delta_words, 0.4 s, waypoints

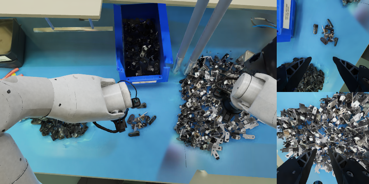R 340 869 186, 1 100 0, 48 -1 88, 36. L -78 842 160, 0 100 -1, 29 0 -96, 65. Camera 974, 0 96 29, 100 0 0

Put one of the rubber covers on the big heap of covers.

R right 0 tipaway 0 open 1 L right 112 down 45 away 4 tipaway 1 ccw 22 close 34
